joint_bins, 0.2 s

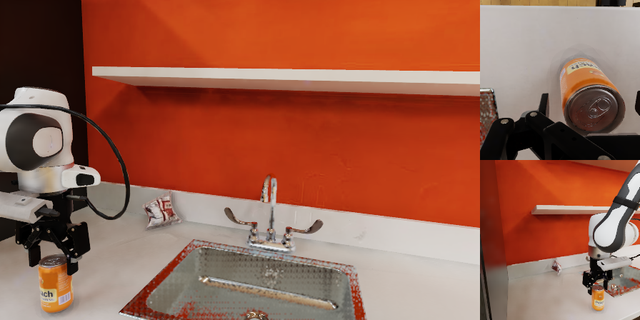R joints 9 -9 11 -163 5 155 13, 348 125 83, 0 2 -100, 0 100 2, 87. Camera -91 -352 412, 96 24 -17, 25 -97 4

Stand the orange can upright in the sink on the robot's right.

128 128 128 128 128 128 128 243
